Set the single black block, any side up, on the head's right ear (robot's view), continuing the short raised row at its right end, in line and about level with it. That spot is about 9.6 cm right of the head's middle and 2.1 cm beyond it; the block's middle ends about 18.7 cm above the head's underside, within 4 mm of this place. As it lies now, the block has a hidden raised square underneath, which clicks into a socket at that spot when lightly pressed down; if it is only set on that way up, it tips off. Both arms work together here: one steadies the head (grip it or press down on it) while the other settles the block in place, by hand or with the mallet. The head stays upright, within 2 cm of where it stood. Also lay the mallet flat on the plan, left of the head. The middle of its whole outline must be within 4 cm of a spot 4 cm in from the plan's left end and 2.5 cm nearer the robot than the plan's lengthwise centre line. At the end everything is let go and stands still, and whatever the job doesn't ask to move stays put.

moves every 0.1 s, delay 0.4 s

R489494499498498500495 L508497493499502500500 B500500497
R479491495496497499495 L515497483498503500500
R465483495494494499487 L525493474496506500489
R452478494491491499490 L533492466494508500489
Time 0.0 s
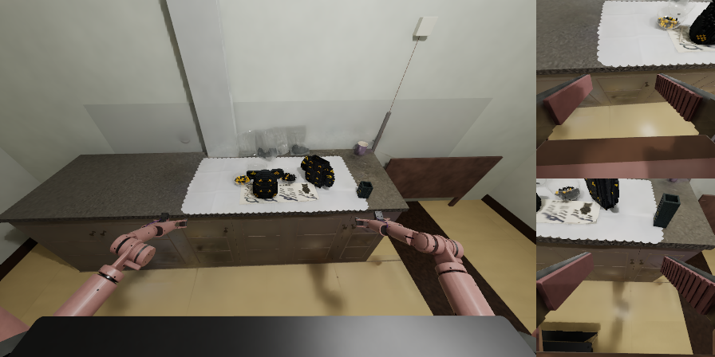C541 R613681382501567574600498500082e614626255 L391680385502567575600500497082e383626257 E500541

R446472494491490498483 L540488463494510501483
R441469494490490499488 L544487458493511501490
R440469495490490499482 L547487457494511500485
R442469496491489498489 L548485457494511500490
R448472496492491499486 L548487456493511500485
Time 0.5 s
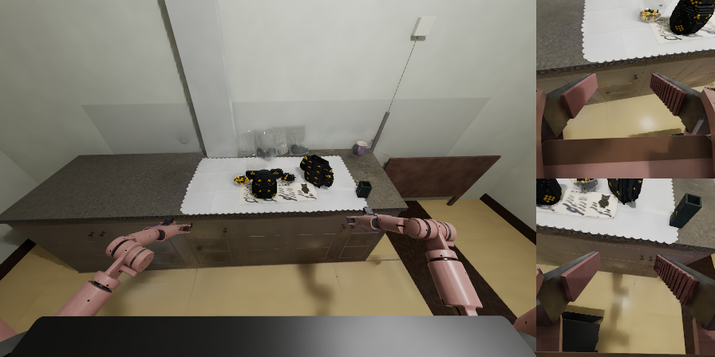C541 R599675380495574567599497510069e610626260 L401676376508570571599501487072e382626253 E500541

R455477495493492499492 L546487457493511500491
R463481497494493499490 L545487459493511500487
R471484498495495500494 L543487461493510500491
R480490497497497500495 L538489465494509500489
R486494497498498500500 L534490470495508500493
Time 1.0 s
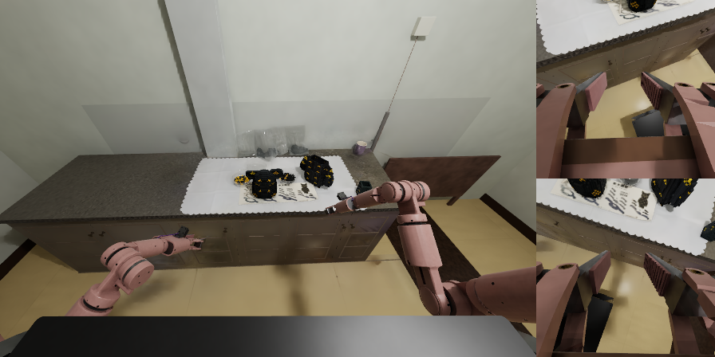C541 R566657377486586549595498531044e595619283 L429668350522580556593500463047e389627247 E500541

R493498498 L526492477496506500493
L521494481497504500500
R501502498 L515496486498503500500
R501503498 L510497490
R501502498 L505499494
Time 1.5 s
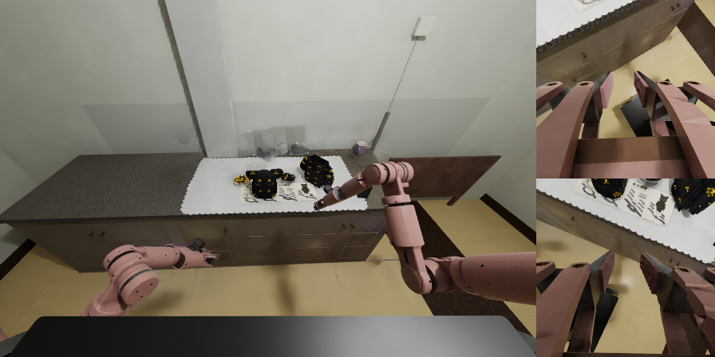C541 R553651376483589543593500538036e588613292 L449662330529585543585497448029e399627247 E500541

R500501498 L501500498
hold
hold
hold
hold
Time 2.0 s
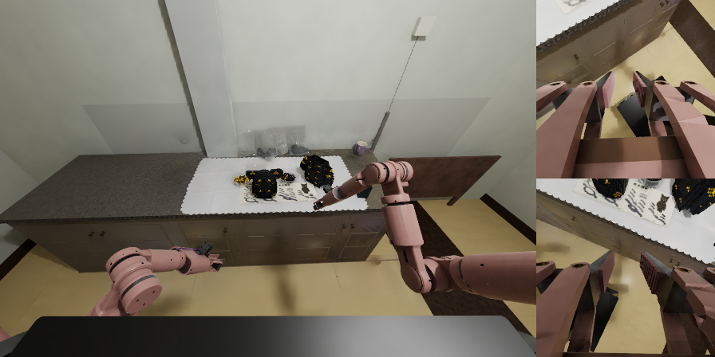C541 R553651376483589542593500538036e587613292 L455660325531586540582497443027e404627248 E500541

B505500501
B510500501
B515501501
B518501501
B519501500
B519501500
B519501501
B519501501
B519501500
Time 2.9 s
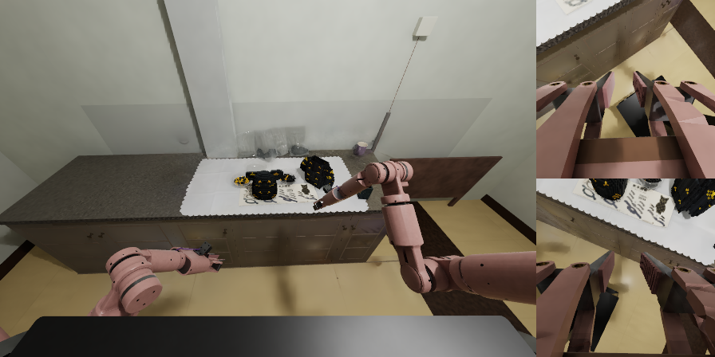C541 R553651376483589542593500538036e587613292 L455660325531586540583496444027e404627247 E500541

B519502501
B519502501
B519502501
B519501501
B519501501
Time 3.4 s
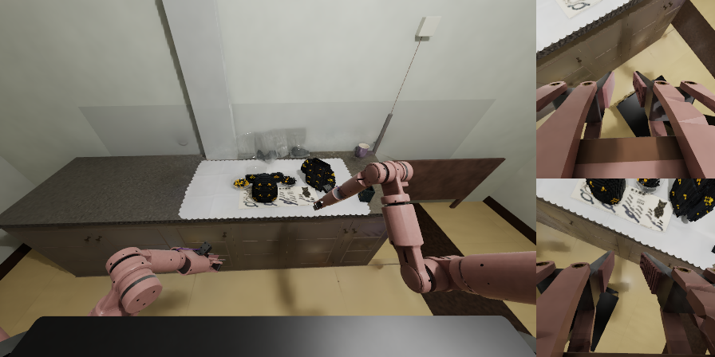C541 R553651376483589542593500538036e587613292 L455660325531586540583496444027e404627247 E500541

B519501501
B519501500
B519502500
B519502501
B520502501
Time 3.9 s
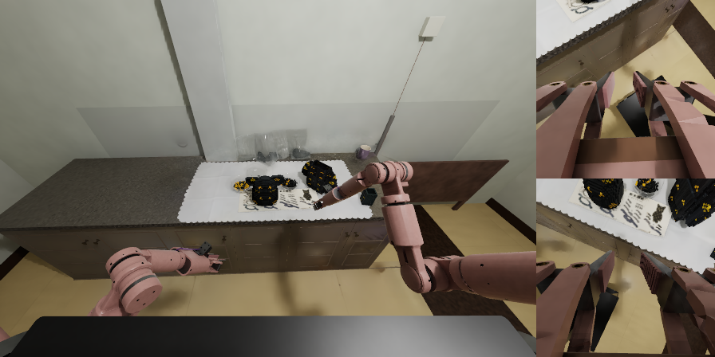C541 R553651376483589542593500538036e587613292 L455660325531586540583496444027e404627247 E500541

B520502501
B520501501
B519501501
B519501501
B519501501
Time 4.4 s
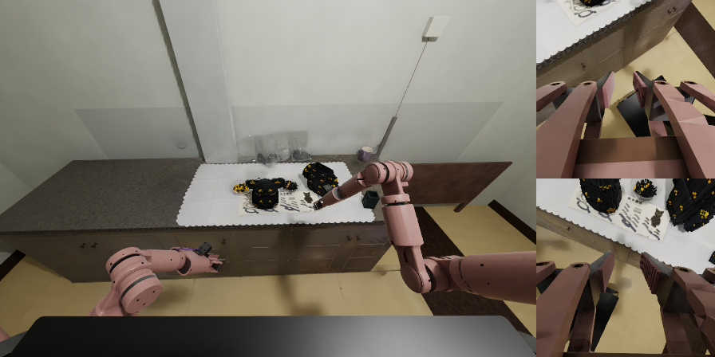C541 R553651376483589542593500538036e587613292 L455660325531586540583496444027e404627247 E500541

B519502500
B519502500
B519502501
B519501501
B519501501
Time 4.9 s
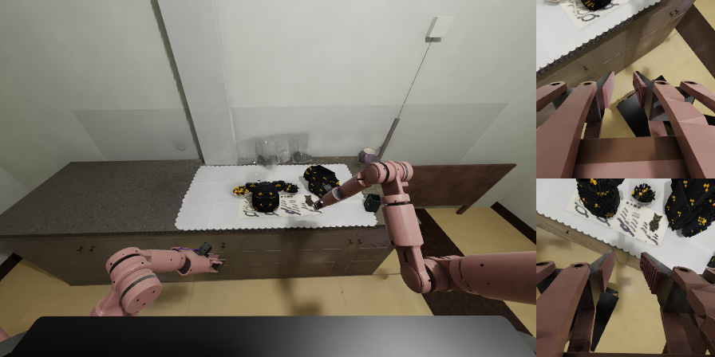C541 R553651376483589542593500538036e587613292 L455660325531586540583496444027e404627247 E500541

B519501501
B519502501
B519502501
B519502501
B519501501
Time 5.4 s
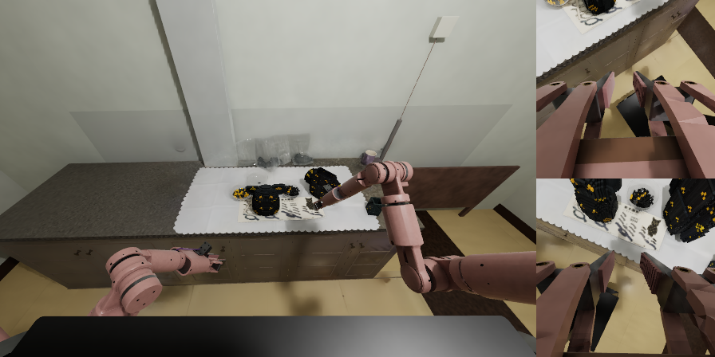C541 R553651376483589542593500538036e587613292 L455660325531586540583496444027e404627247 E500541

B519501500
B519501501
B519502501
B519502501
B519502500
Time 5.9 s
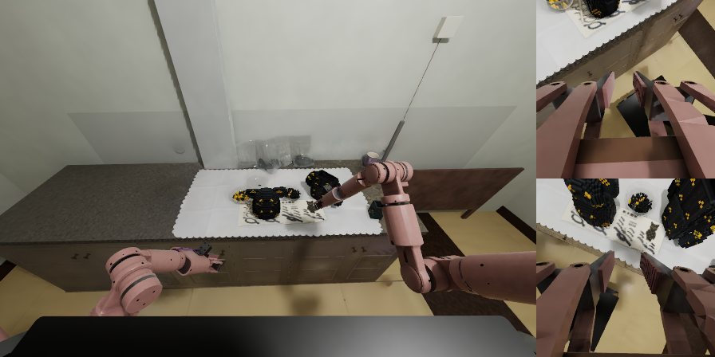C541 R553651376483589542593500538036e587613292 L455660325531586540583496444027e404627247 E500541

B520501500
B520501501
B520501501
B519501501
B519502501
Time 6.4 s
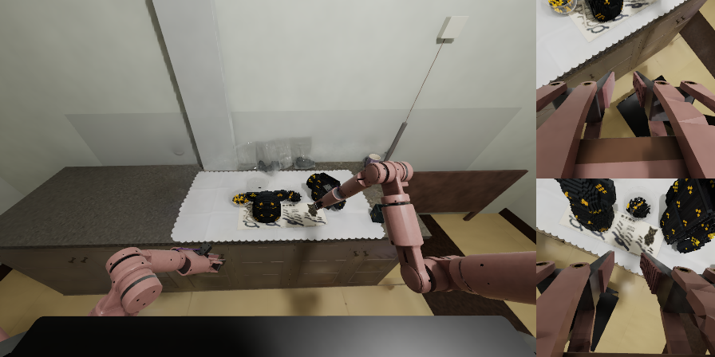C541 R553651376483589542593500538036e587613292 L455660325531586540583496444027e404627247 E500541

B519502501
B519502501
B519502501
B519501500
B519501501
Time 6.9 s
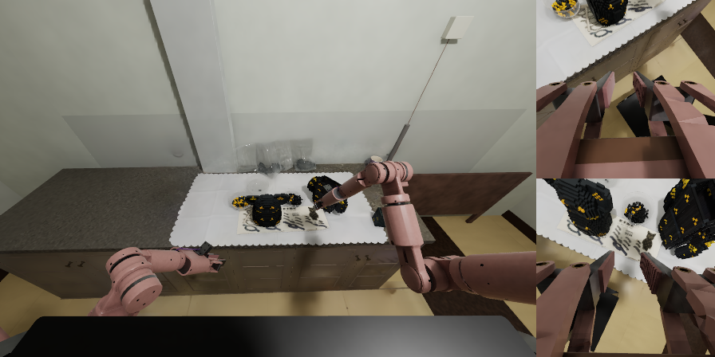C541 R553651376483589542593500538036e587613292 L455660325531586540583496444027e404627247 E500541

B519501501
B519501501
B519502501
B519502501
B519502500
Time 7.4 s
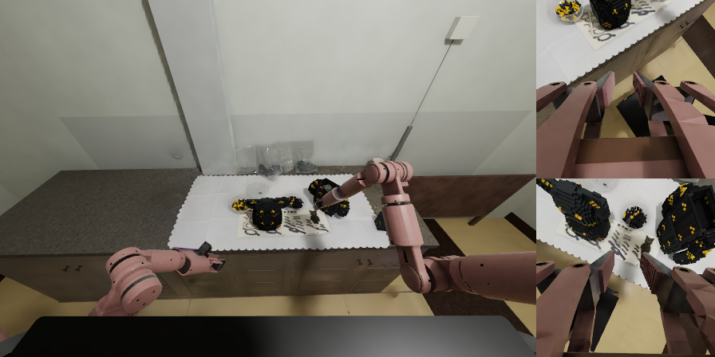C541 R553651376483589542593500538036e587613292 L455660325531586540583496444027e404627247 E500541

B519501500
B519501501
B519501501
B519502501
B519502501
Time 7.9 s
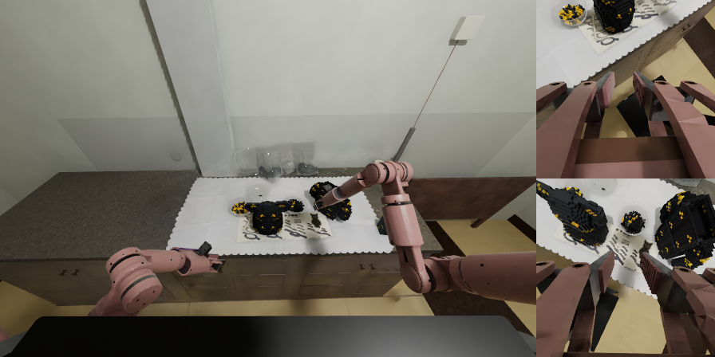C541 R553651376483589542593500538036e587613292 L455660325531586540583496444027e404627247 E500541

B520502501
B520501501
B520501500
B519501500
B519502501
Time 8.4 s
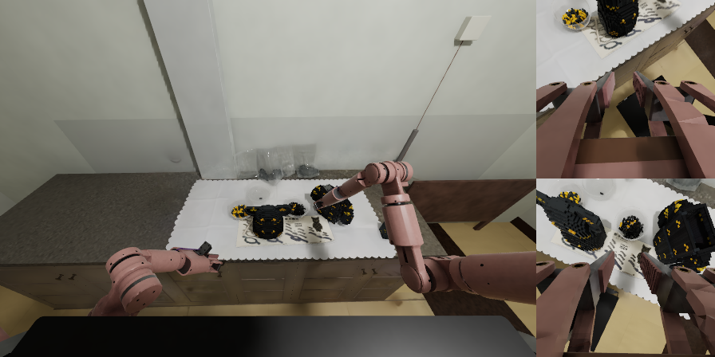C541 R553650376483589542593500538036e587613292 L455660325531586540583496444027e404627247 E500541

B519502501
B519502501
B519501501
B519501501
B519501500
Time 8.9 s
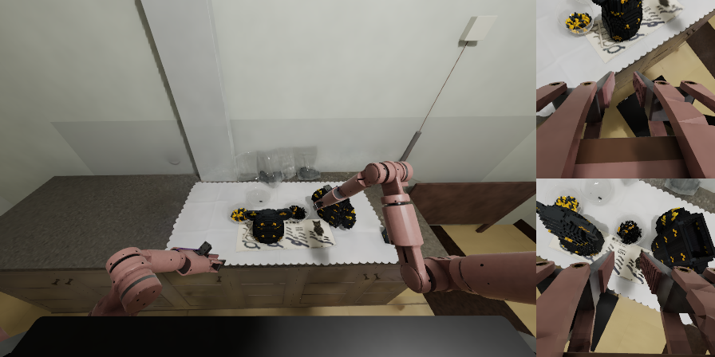C541 R553650376483589542593500538036e587613292 L455660325531586540583496444027e404627247 E500541

B519501500
B519502501
B519502501
B519502501
B519502501
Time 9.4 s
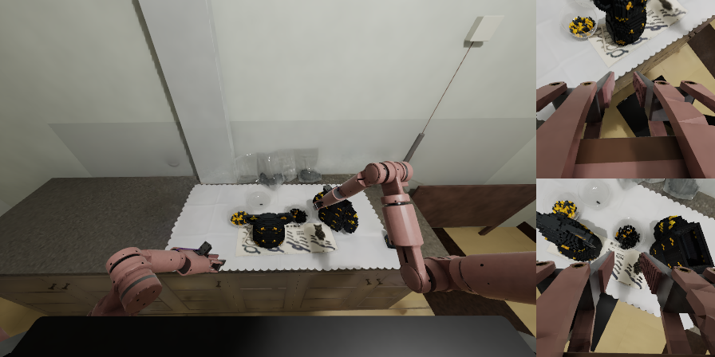C541 R553650376483589542593500538036e587613292 L455660325531586540583496444027e404627247 E500541

B519501501
B519501501
B519501501
B519501500
B520502500
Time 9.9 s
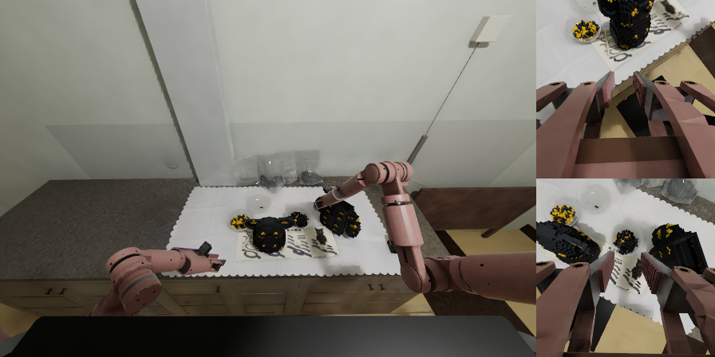C541 R553650376483589542593500538036e587613292 L455660325531586540583496444027e404627247 E500541

B520502501
B520502501
B519502501
B519501501
B519501501
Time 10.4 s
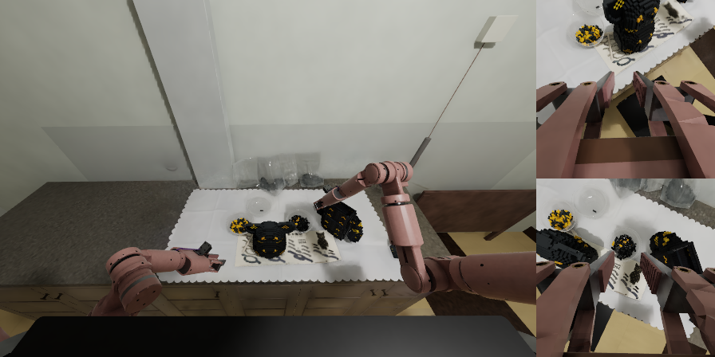C541 R553650376483589542593500538036e587613292 L455660325531586540583496444027e404627247 E500541

B519501501
B519501501
B519502500
B519502500
B519502501
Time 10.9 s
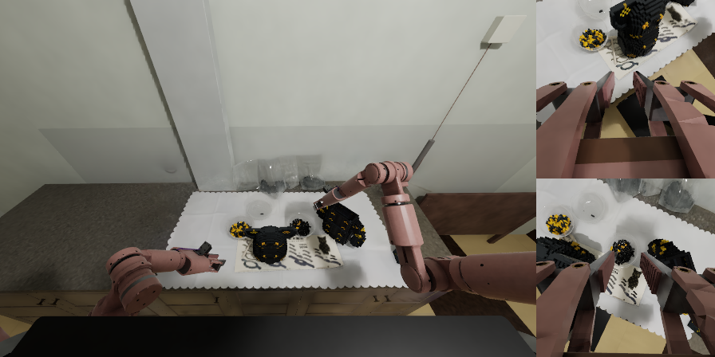C541 R553650376483589542593500538036e587613292 L455660325531586540583496444027e404627247 E500541

B514501501
B509501500
hold
hold
hold
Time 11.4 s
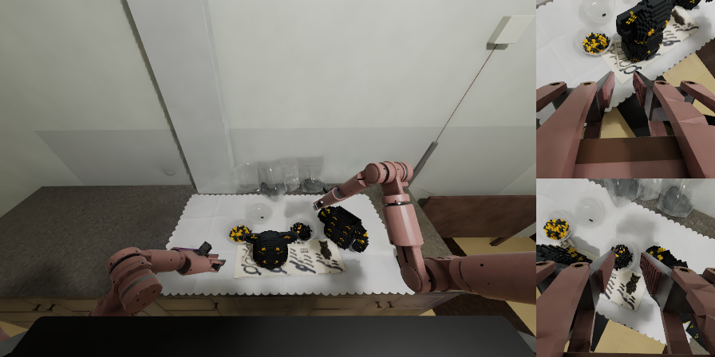C541 R553650376483589542593500538036e587613292 L455660325531586540583496444027e404627247 E500541

hold
R500507500e500506501 L500507500e500507501
R500514500e500513501 L500514500e500514501
R500518500e500517500 L500518500e500518501
R500518500e499517500 L500518500e500517501
R500518500e500517500 L500517500e500517501
R500518500e500517501 L500517500e501517501
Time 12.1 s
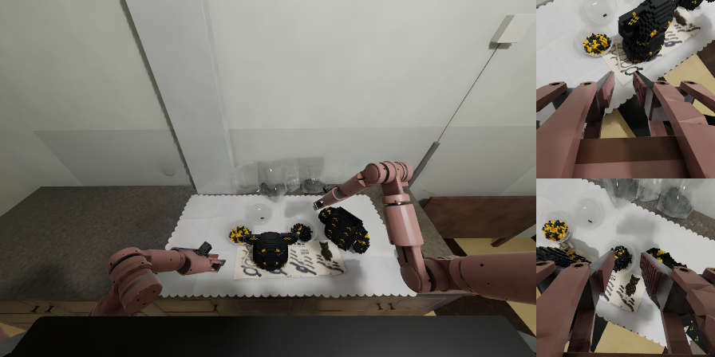C541 R553650376483589542593500538036e587613292 L455660325531586540583496444027e404627247 E500541

R501518500e500517501 L500518500e501518500
R500517500e500517501 L500518500e500517500
R500517500e499517501 L500518500e500517501
R500518500e499517500 L500517500e500517501
R500518500e500517500 L500517500e500517501
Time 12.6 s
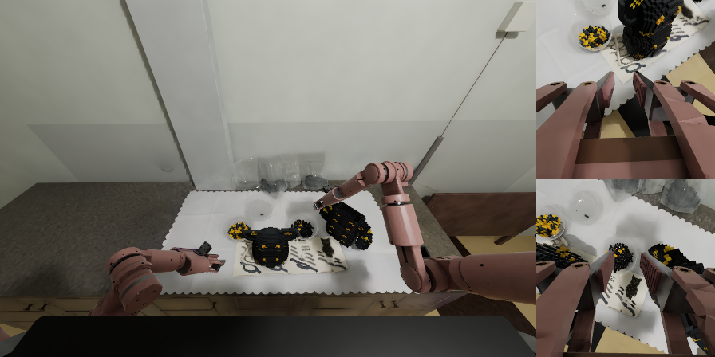C541 R553650376483589542593500538036e587613292 L455660325531586540583496444027e404627247 E500541

R500518500e500517501 L500518500e500517500
R500518500e500517501 L500518500e501518500
R500517500e500517501 L500518500e501517501
R500517500e500517501 L500518500e500517501
R500518500e500517500 L500517500e500517501
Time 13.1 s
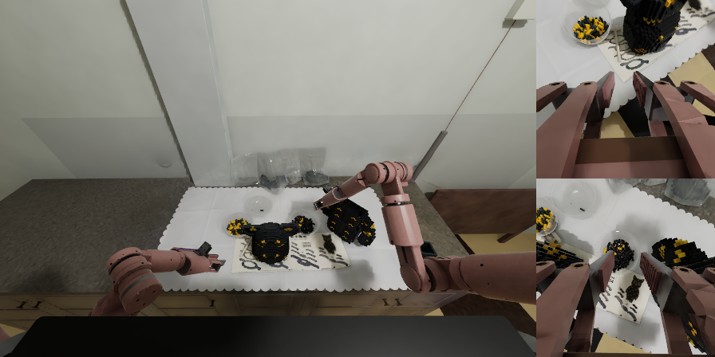C541 R553650376483589542593500538036e587613292 L455660325531586540583496444027e404627247 E500541

R500512500e500511500 L500511500e500511501
R501506500e500505500 L500506500e501505501
R501503500e500503501 L500503500e501503501
R500503500e499503501 L500503500e502504502
R500503500e499504502 L500503500e502505502
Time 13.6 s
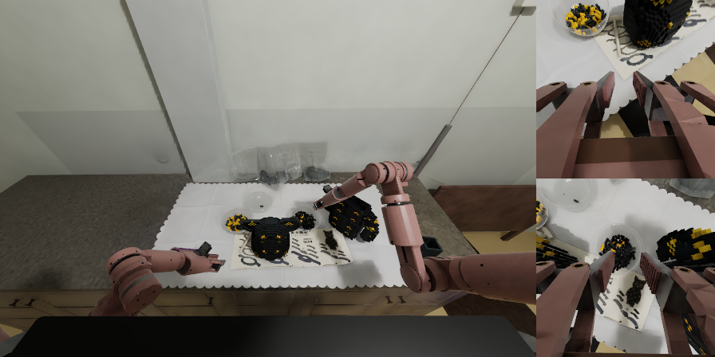C541 R553650376483589542593500538036e587612292 L455660325531586540583496444027e404627247 E500541

R500503500e499505502 L500503500e503506503
R500503501e500504501 L501503500e501504501
R500503500e500503501 L500502500e501503501
R500503499e500503501 L500503500e501504501
R500503499e499504501 L500503500e502505502
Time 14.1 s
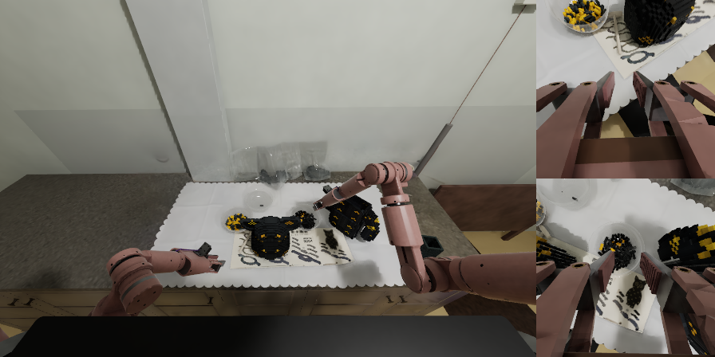C541 R553651376483589542593500538036e587613292 L455661325531587540583496444027e403627247 E500541

R500503500e499504502 L500503500e503506503
R500503501e500503501 L500503500e501504501
R500503500e500502501 L500502500e501503501
R500503500e499503501 L500503500e501504501
R500503500e499504502 L500503500e502505502
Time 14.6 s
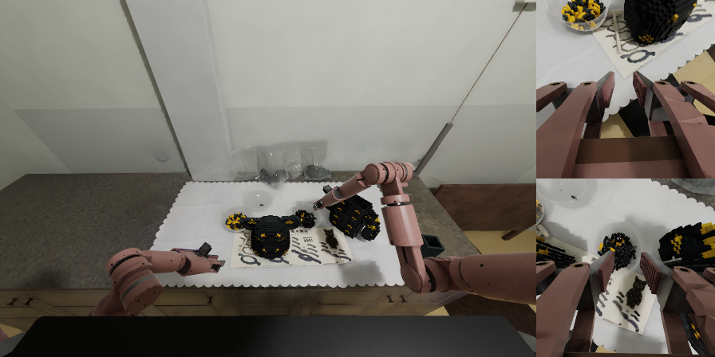C541 R553651376483589542593500538036e587613292 L455661325531587540583496444027e404627247 E500541

R500503500e499505502 L500503500e503506503
R500503500e500504501 L500503500e501504501
R500502500e500502501 L500502500e501503501
Re500502501 Le501503501
Re500502501 Le502503502
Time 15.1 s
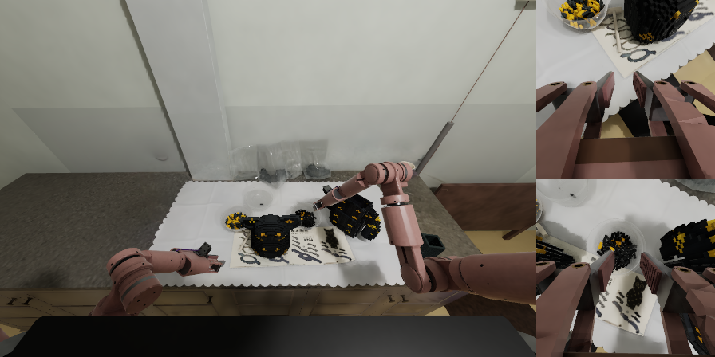C541 R553651376483589542593500538036e587613292 L455661325531587540583496444027e404627247 E500541

Re499502501 Le502503502
Re499502501 Le502503502
Re500502501 Le502503502
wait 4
R496506507500496499494 L504506510500498498500
R492511514500491499494 L507511519501496497500
R489515520499485500487 L508515527501493496493
R487517525498480499489 L512518532502491494493
R489518523498481499486 L512519530502491495493
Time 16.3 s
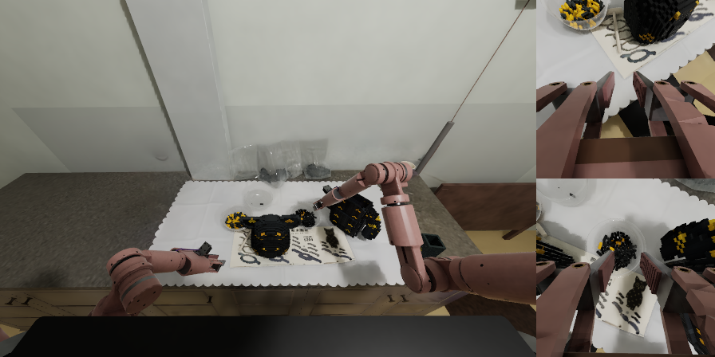C541 R553651376483589542593500538036e587613292 L455661325531586540583496444027e404627247 E500541

R491520519499484499492 L512519526501493496500e497501513
R494522512499492500500 L509520520500497498500e492502517
R497522506 L506519516
R499521502 L506515510
R500520499 L504512507
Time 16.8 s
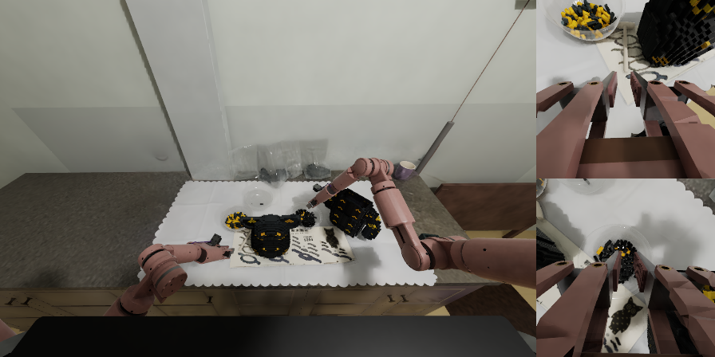C541 R546661387472590533575500566016e590606302 L462670341533582547590489457019e405627249 E500541

R500518498 L502507504
R500513500 Le493501506
R500507500 Le493501505
R500502499
hold
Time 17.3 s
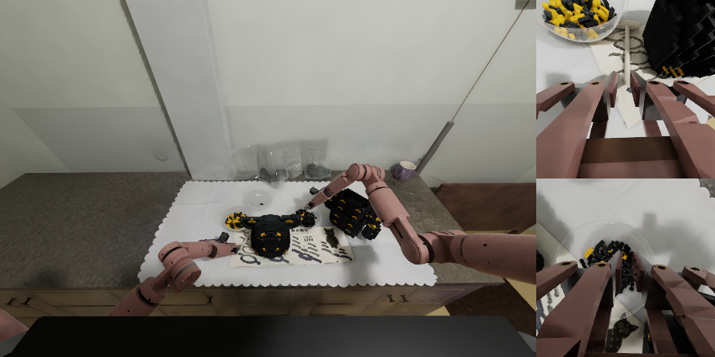C541 R545671391471590532572499569014e590604304 L465678347533581548590488458018e404627255 E500541

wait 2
R500505500 L502503501500500501500
R500509501 L504505503
R501510500 L504506504
R501509500 L504506504501499500500
R500507500 L503505503
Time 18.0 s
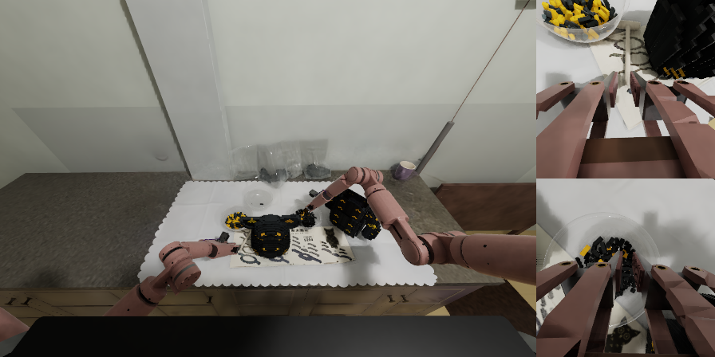C541 R545674391471590532572499569014e589604303 L465678348533582548590488458018e402627256 E500541

R500506500 L502506502e496501507
R500506500 L502505503e495501509
R500506500 L501505503
R500503500 L501503502
hold
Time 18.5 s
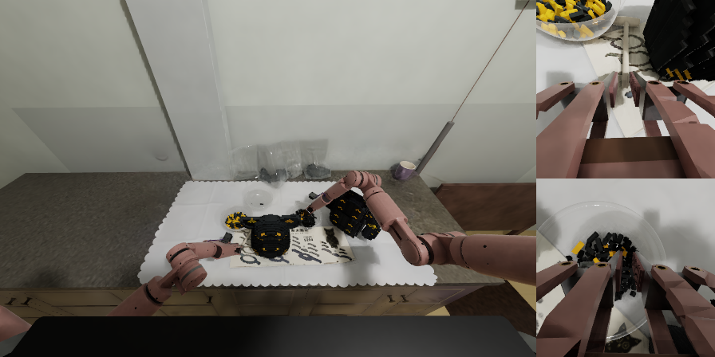C541 R545678392471590532572499569014e589604303 L468681349532581548590489459018e403627257 E500541

hold
hold
hold
hold
R500501500501500500495 L500500500500500500493
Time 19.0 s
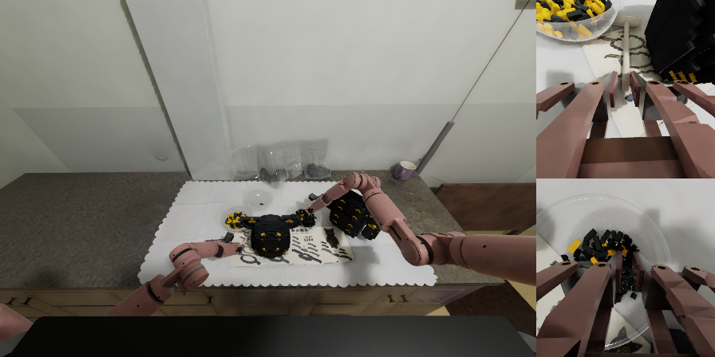C541 R545680392471590532572499569014e589604303 L468682350532581549590489459018e403627259 E500541

R500501500501500500495 L500500500500500500493
R500501499500500500495 L500500500500500500491
L500501500500500500492
L500501500500500500494
L500500500500500500495
L500500500500500500495
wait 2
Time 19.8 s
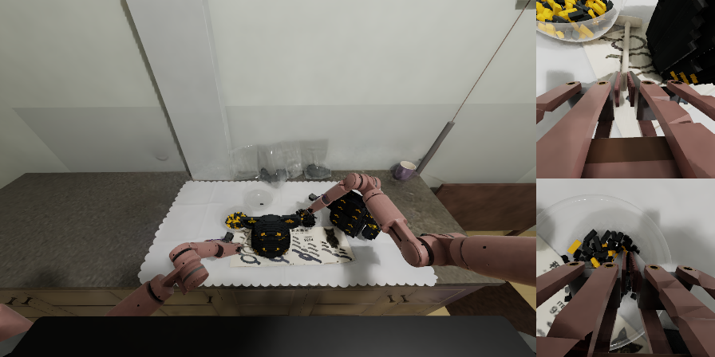C541 R545680392470590532572499569006e589605303 L468682351532581549591489459010e403627259 E500541

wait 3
R500494500 L500497495
R500488501 L499495490
R500481501 L499496485499497500491
R500475501 L498497481499494501491
R500466501 L499499479499492500491
R500458501 L498501479500491499491e501500479
R500453499 L498503482500494500491e496500486
R499449497 L499504485500496501491
